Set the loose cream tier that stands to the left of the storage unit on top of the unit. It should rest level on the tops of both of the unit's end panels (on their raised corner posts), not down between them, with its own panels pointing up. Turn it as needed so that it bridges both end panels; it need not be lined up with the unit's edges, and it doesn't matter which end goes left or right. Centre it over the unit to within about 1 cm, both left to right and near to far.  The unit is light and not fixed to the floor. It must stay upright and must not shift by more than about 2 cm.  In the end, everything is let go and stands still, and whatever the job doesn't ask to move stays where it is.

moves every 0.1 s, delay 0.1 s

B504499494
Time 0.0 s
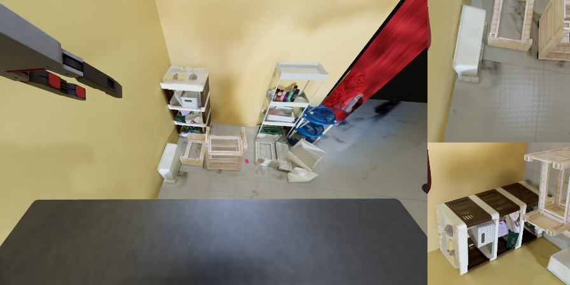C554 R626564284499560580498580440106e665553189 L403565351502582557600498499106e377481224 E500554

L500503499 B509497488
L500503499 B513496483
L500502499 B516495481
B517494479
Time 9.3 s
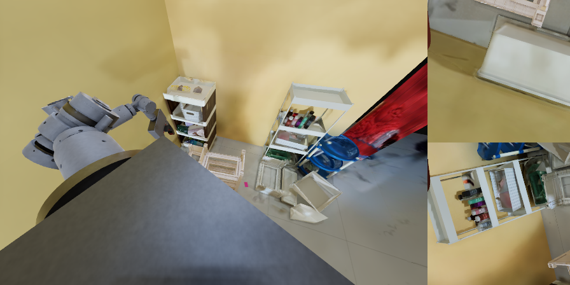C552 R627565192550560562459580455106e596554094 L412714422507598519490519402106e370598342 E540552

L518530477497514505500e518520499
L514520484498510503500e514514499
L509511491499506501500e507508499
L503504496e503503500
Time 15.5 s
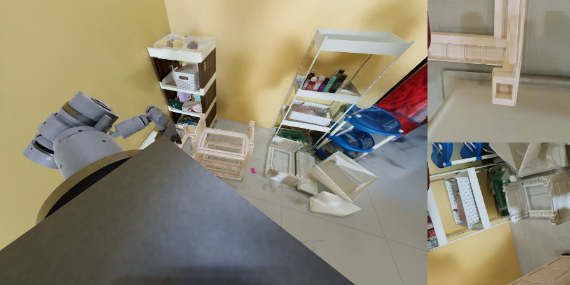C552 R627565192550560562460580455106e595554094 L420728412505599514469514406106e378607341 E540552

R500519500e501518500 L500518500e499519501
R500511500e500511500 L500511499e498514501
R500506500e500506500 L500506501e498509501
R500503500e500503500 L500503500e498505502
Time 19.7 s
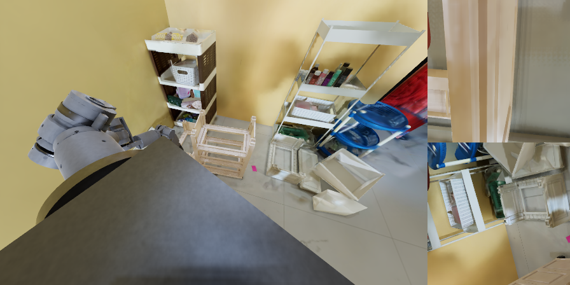C552 R627564192550560562460580456106e596554094 L418764413504599514469514406106e396619341 E540552

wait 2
L501501500500500500460
L500501500500500500460
L500500501500500500460
L500500500500500500460
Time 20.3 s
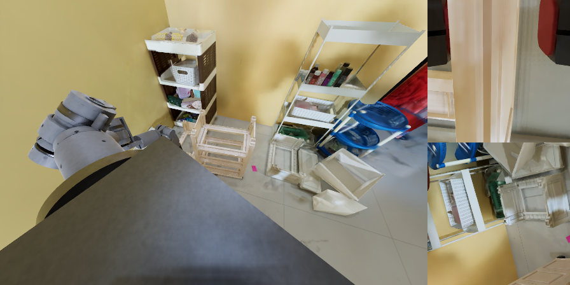C552 R627564192550560562460580456106e596554094 L419764413504599514468514406050e397619341 E540552

L500501500500500500477
hold
hold
hold
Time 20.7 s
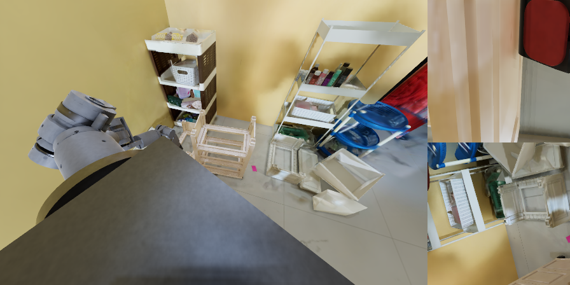C552 R627564192550560562460580456106e596554094 L418764413504599514468514406003e397619341 E540552

hold
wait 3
L501497495501500500498
L501494490502500500498
L498486486504501499498
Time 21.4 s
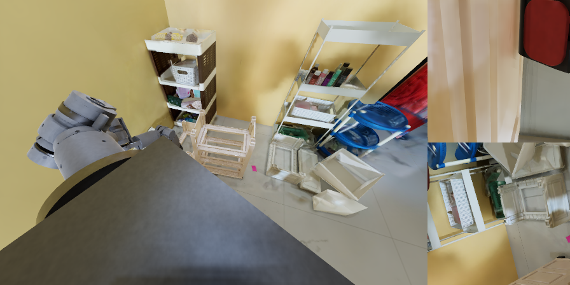C552 R627564192550560562460580456106e595554094 L420763411505599514469515406003e393619339 E540552

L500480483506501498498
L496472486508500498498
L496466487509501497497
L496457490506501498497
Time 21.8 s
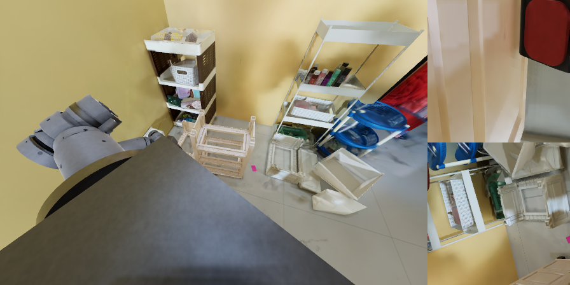C552 R627564192550560562460580456106e596554094 L421753404509597524468525409003e377614329 E540552

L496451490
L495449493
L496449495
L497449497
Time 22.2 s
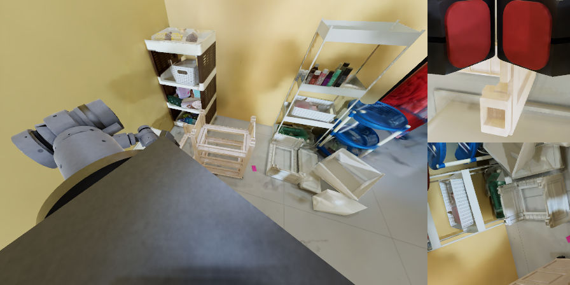C552 R627564192550560562460580456106e596554094 L421731402511595528468530410002e364602326 E540552

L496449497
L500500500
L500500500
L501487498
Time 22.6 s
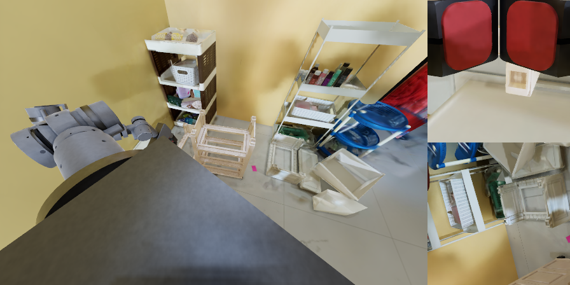C552 R627564192550560562460580456106e596554094 L420719402510596528468530410001e359593329 E540552

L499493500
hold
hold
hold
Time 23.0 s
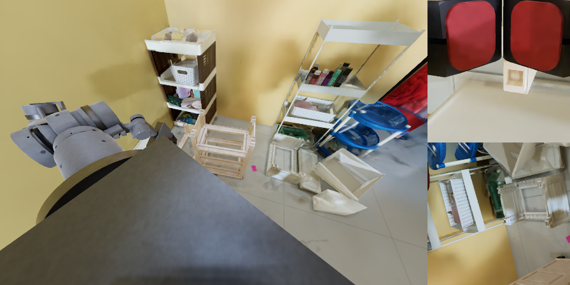C552 R627564192550560562460580456106e596554094 L419716403510595529468530410001e358591329 E540552

hold
L502505501499500500540
L504509502497499501540
L506513502495499502540
L507515503494499502540
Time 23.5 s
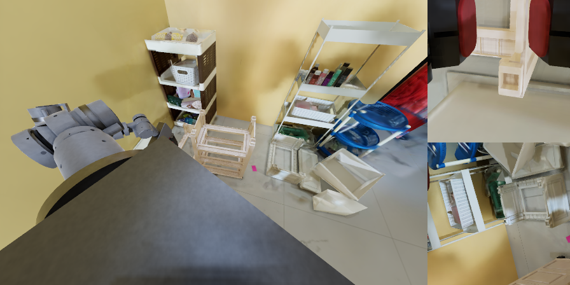C552 R627564192550560562460580456106e596554094 L420719403508596525469527409043e361595331 E540552

L508515503494499502540
L509514503494499502531
L507511502495499501536
L506509502496499501507
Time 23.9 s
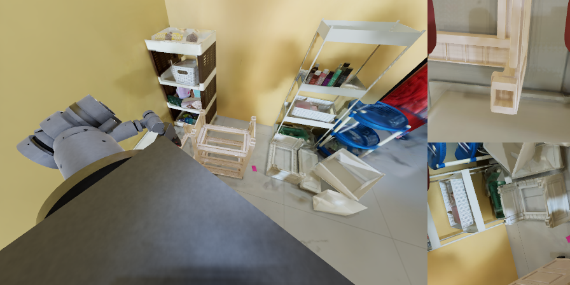C552 R627564192550560562460580456106e596554094 L423725404505598517470518406104e371605335 E540552

L503505501
L502501501
hold
hold
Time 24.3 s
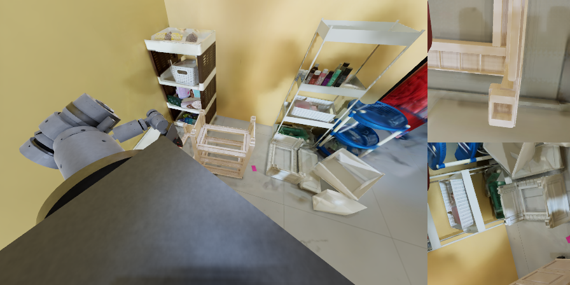C552 R627564192550560562460580456106e595554094 L424727404505599514471515405106e375608337 E540552

hold
L499506500
L499513500
L499521500
L500526500
L500530500
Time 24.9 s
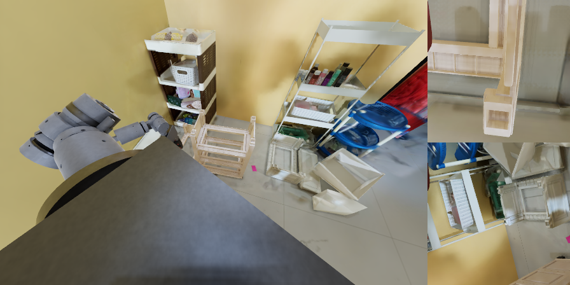C552 R627564192550560562460580456106e595554094 L423733404504599513471514405106e377610337 E540552

L500534500
L501535500
L502535500
L502534500
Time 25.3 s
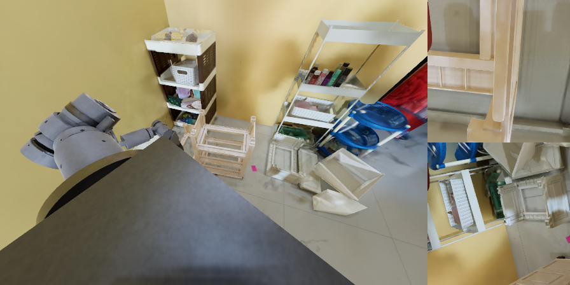C552 R627564192550560562460580456106e595554094 L423748404504599513471514405106e383615335 E540552

L501533500
L501528501
L502523501
L502516501
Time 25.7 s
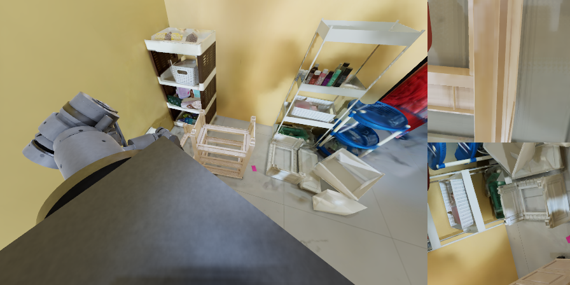C552 R627564192550560562460580456106e595554094 L422761404504599514470514406106e390619335 E540552

L502511500
L501506500
hold
hold
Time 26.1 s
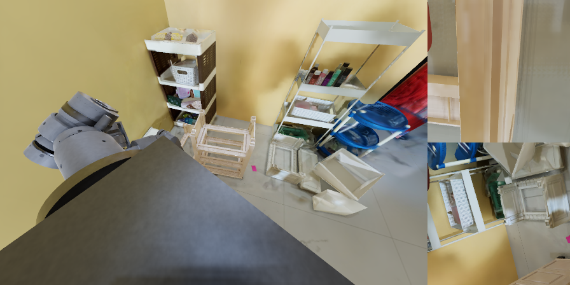C552 R627564192550560562460580456106e595554094 L423765404504599514470514406106e393621335 E540552

hold
L501500500500500500460
L500500500500500500460
L500500500500500500460
L500500500500500500460
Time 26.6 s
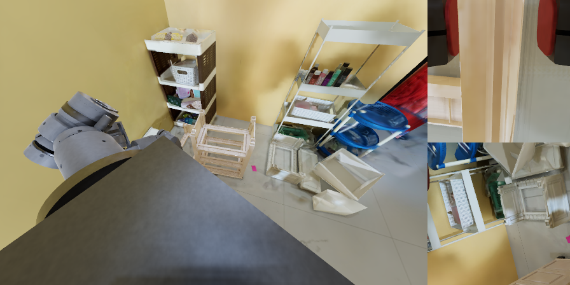C552 R627564192550560562460580456106e595554094 L423765404504599514470514406049e393621335 E540552

L500500500500499500476
L500500500
hold
hold
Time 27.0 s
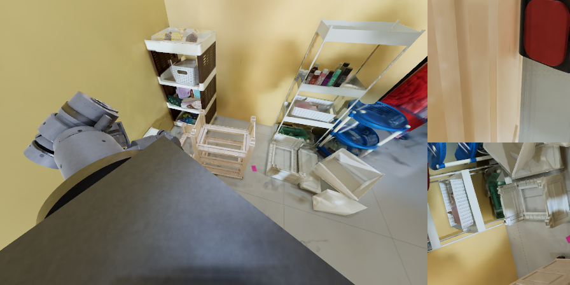C552 R627564192550560562460580456106e595554094 L423765404504599514470514406003e393621335 E540552

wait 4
L498499499501501499498
L497497498503501499498
L495494497504501499498
L494492498504501499498
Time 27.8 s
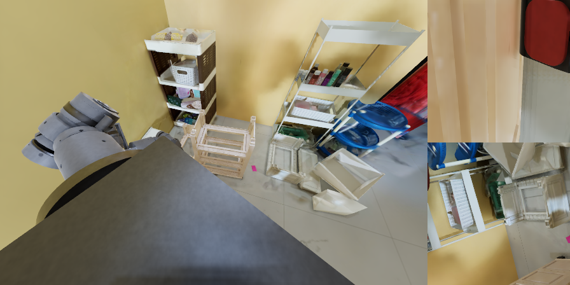C552 R627564192550560562460580456106e595554094 L424765402506599516469517406003e390621333 E540552

L494492499505501499498
L495492499505500498498
L495490499505500498497
L494489500505501499497
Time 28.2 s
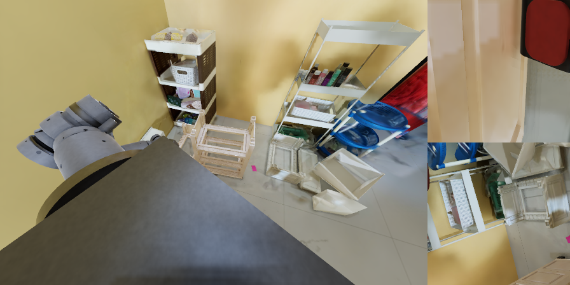C552 R627564192550560562460580456106e595554094 L422761401508597522469524408004e381618327 E540552

L495491500504501499497
L496492501
L497496500
hold
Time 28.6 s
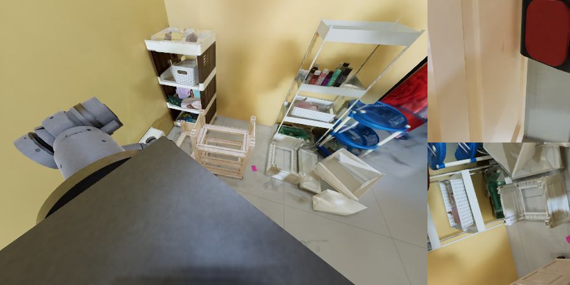C552 R627564192550560562460580456106e595554094 L420757401510596527469528409004e376615324 E540552

hold
hold
hold
L500495500
L500490500
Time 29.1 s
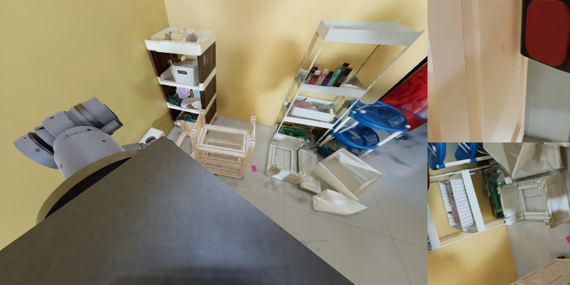C552 R627564192550560562460580456106e595554094 L420757401510596527469528409004e375615324 E540552

L499483500
L497479499
L497474499
L497470499
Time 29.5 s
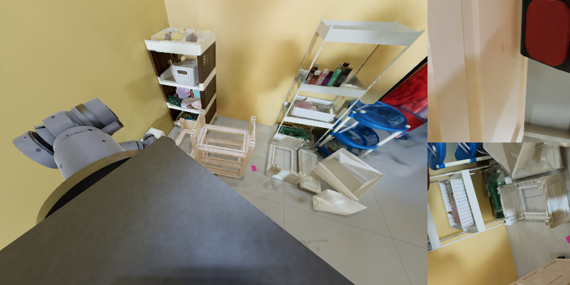C552 R627564192550560562460580456106e595554094 L420749401510596527469529409004e371611324 E540552

L498464499
L498459499
L498458499
L498459499
